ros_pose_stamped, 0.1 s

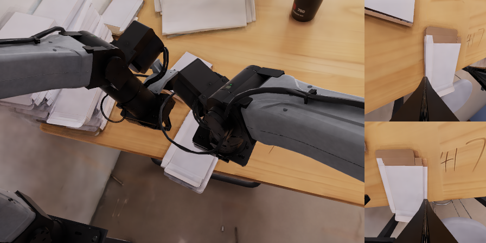R 240 6 53, 14 9 -99, -24 -96 -12, 0. L 272 133 52, 3 -36 -93, -22 -91 34, 0. Camera 40 -10 558, 43 19 -88, 23 -97 -10
right_pose: {position: {x: 0.2401, y: 0.0065, z: 0.0528}, orientation: {x: -0.989, y: 0.123, z: -0.064, w: 0.051}}
right_gripper: {position: 0.0000}
left_pose: {position: {x: 0.2720, y: 0.1330, z: 0.0517}, orientation: {x: 0.977, y: -0.109, z: 0.036, w: 0.178}}
left_gripper: {position: 0.0000}

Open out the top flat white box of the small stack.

right_pose: {position: {x: 0.2378, y: 0.0054, z: 0.0367}, orientation: {x: -0.989, y: 0.126, z: -0.062, w: 0.043}}
left_pose: {position: {x: 0.2707, y: 0.1309, z: 0.0357}, orientation: {x: 0.978, y: -0.110, z: 0.025, w: 0.175}}
